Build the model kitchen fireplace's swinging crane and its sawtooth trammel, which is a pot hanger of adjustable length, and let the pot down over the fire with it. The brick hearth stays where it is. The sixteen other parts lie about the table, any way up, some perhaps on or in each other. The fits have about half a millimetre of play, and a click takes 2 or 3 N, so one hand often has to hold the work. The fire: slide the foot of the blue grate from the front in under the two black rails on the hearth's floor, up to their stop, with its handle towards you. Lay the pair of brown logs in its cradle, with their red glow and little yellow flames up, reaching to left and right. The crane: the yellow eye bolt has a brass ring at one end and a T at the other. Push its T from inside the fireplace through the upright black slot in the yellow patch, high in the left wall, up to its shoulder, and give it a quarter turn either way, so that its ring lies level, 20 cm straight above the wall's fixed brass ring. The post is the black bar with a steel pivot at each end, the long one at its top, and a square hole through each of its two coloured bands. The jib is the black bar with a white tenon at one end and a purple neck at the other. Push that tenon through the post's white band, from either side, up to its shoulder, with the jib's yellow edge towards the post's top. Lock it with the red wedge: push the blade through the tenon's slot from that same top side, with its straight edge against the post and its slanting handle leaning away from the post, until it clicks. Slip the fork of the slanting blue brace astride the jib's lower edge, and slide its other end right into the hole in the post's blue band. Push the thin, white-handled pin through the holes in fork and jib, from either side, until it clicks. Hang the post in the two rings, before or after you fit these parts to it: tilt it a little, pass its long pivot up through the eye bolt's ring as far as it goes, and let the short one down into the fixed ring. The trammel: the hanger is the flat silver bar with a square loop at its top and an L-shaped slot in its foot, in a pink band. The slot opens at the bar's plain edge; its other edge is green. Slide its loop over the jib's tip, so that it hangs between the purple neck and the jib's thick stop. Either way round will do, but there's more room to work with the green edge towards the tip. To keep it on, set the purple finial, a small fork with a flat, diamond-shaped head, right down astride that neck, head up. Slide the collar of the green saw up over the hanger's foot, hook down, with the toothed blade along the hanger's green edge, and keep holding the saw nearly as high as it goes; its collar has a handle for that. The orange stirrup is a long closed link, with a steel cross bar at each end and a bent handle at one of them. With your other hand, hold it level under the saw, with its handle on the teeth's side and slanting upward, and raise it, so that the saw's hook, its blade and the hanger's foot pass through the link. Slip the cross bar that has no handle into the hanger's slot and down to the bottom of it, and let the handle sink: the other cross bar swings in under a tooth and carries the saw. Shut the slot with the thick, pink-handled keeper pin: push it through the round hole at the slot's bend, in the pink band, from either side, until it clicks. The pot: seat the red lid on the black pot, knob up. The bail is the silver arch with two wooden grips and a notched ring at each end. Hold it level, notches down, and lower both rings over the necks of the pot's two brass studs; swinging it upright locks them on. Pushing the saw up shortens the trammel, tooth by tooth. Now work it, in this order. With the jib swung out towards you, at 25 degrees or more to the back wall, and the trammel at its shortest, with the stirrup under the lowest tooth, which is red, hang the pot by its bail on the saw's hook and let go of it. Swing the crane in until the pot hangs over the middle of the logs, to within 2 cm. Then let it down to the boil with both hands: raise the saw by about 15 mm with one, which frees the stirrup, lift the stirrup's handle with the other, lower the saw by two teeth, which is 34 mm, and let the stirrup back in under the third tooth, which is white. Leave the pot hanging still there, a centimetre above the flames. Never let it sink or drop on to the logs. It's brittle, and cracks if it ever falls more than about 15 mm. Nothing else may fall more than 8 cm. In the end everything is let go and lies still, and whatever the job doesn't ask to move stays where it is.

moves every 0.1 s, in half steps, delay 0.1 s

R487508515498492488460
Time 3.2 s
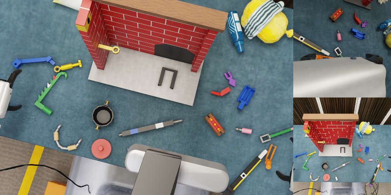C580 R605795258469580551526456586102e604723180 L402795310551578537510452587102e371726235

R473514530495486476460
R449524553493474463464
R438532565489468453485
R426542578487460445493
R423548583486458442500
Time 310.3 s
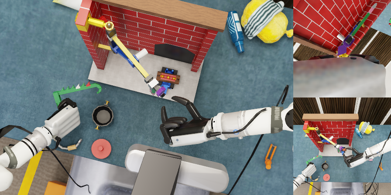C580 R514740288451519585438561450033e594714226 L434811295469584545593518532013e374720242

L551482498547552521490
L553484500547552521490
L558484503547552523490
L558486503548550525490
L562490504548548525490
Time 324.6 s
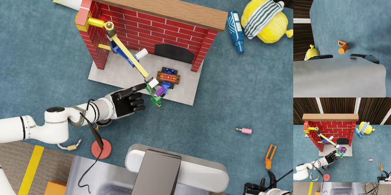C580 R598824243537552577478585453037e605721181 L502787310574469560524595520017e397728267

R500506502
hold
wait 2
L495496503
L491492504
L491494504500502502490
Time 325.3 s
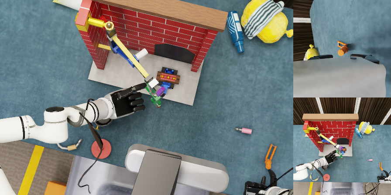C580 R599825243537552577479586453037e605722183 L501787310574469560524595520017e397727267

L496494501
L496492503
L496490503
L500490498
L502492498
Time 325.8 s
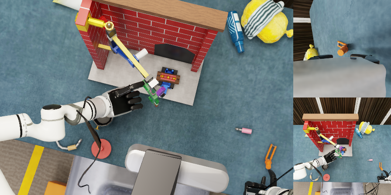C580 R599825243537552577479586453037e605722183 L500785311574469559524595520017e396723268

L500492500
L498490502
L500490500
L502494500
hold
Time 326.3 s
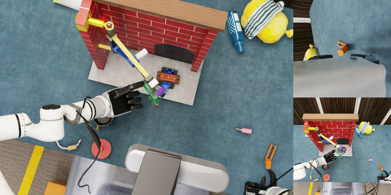C580 R599825243537552577479586453037e605722183 L500783311575469559524595520017e396721268

hold
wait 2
L498494502
L498488500
L500486498
L502486498
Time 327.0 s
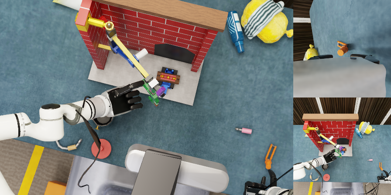C580 R599825243537552577479586453037e605722183 L500782311574469559523595520017e396719268

L502486500
L500486500
L500486500
L500486498
L502488498
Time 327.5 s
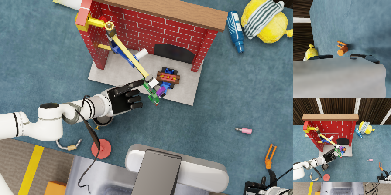C580 R599825243537552577479586453037e605722183 L500778311574469559523595520017e396716268

L502486498498500500490
L502484498
L502486498e498492498
L500488498e498496498
L500488500
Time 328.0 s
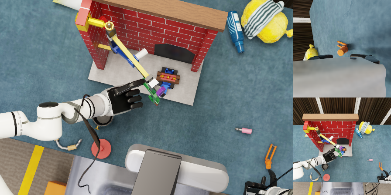C580 R599825243537552577479586453037e605722183 L500775310575470559523595520017e396712268

L500490500
L500486500500498498490
L500484498
L500488498
L498490500
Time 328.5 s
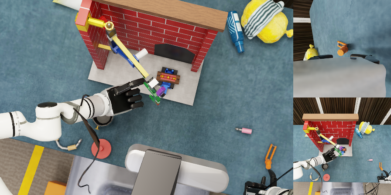C580 R599825243537552577479586453037e605722183 L500772310574469560524595519017e396711267

L500486498e506476501
L502486498e506478501
L502488498
L500488498
L502488498
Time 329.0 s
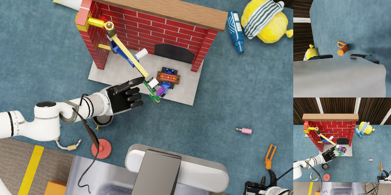C580 R599825243537552577479586453037e605722183 L500769311573469561524595519016e397706267

L502488498
L500486498
L500488498
L502488498
L502488498
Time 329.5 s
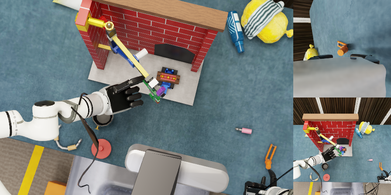C580 R599825243537552577479586453037e605722183 L500766311573469561524595519016e397703267

L502488498
L500488498
L500486498
L500488498
L500488498
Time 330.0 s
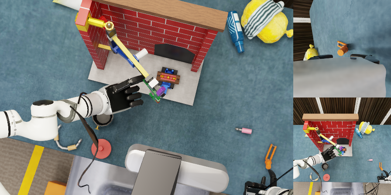C580 R599825243537552577479586453037e605722183 L500762310573469561524595519016e398699266

L500486498
L502486498
L502488498500498500490
L500488498
L500488498
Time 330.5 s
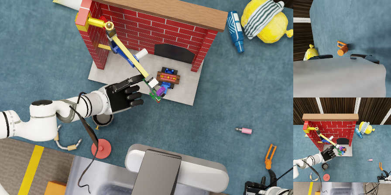C580 R599825243537552577479586453037e605722183 L500759310573470562524595519016e398695265

L500494500
hold
hold
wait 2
R504506511
R510514520
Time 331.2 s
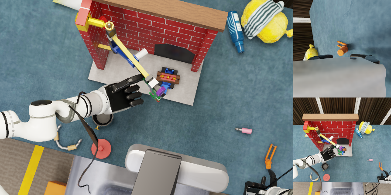C580 R599825244537552577479585452037e605722183 L500758310573469561524595520016e398694264

R511516524
R508514519
R505510515
R504506509
R504506509
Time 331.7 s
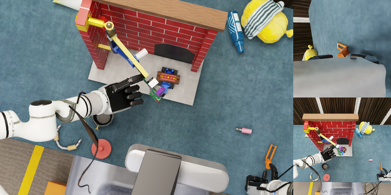C580 R601828248537552577479586453037e605726187 L500758310573469561524595520016e398694264

R504508509
R504508511
R503506505
R501502504500500502495
R500502502500500502495
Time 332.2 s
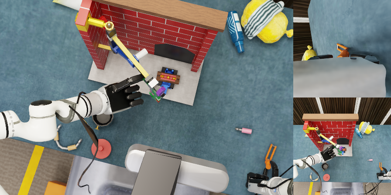C580 R602829250536552577479586453037e605727189 L500758310573469561524595520016e398694264

R503502504500502500489
R501502504500502500491
R501502504500500500487
R502502502500500500492
R500500502500500500480
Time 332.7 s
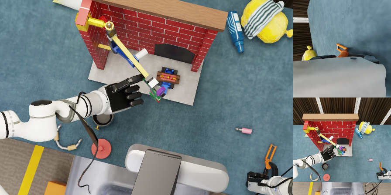C580 R602830251536552577479585453021e604728190 L500758310573469561524595520016e398694264

R500500500500500500483
R500500500500500500488
R500500500500500500488
R500500500500500500488
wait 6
R498480500
R498460500
R482440514500492500490
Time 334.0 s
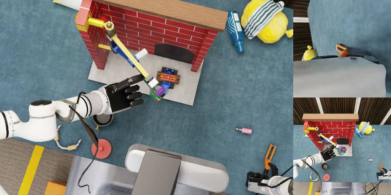C580 R602828251536552577478585453016e605726190 L500758310573469561524595519016e398694264

R465432521500486498490
R433428542502474500490
R412432552500464500490
R398440561500460500490
R394448562500460498490
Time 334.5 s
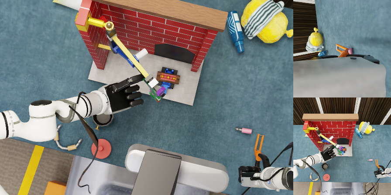C580 R588812259521553583488585449016e605718197 L500758310573469561524595519016e398694264

R390456561500458500490
R386462561500456500490e473508589
R385468560500458500490
R384470562500458500490
R383474558500458500490
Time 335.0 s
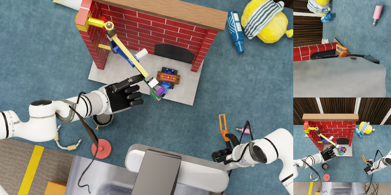C580 R560802274490553584507585448016e598717219 L500758310573469561524595519016e398694264

R383476556500458500490
R382478552500458500490
R382480552500460500490
R391480544498464500490
R400480538498468500490
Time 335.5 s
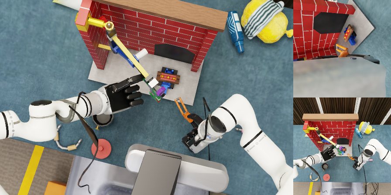C580 R531797288460552575526585454016e581718241 L500758310573469561524595519016e398694264

R420478528498476500490
R435476521500480500490
R462474512500488498490
R477472507
R492484502e491502504
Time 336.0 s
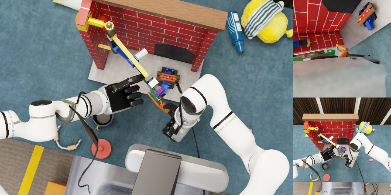C580 R515791293447553566534585459016e565716250 L500758310573469561524595519016e398694264

R498494502e498506500
hold
hold
hold
R498498502
R496494503498502500490
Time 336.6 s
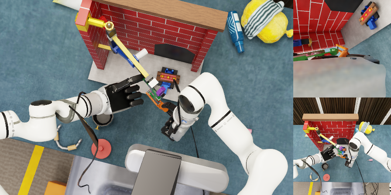C580 R514790294447553566534585459016e564715250 L500758310573469561524595519016e398694264

R496490501
R498486500
R500490500
R500488502
R500488502
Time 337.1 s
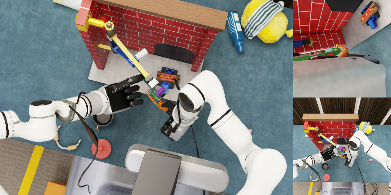C580 R514788293447554566534584458016e563715251 L500758310573469561524595519016e398694264

R500486502
R500486502
R500484502
R500482502
R500482500
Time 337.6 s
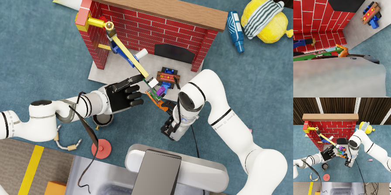C580 R514785293447554566534584458016e563713251 L500758310573469561524595519016e398694264

R500482500
R500486502
R500486500
R504486497
R505484495
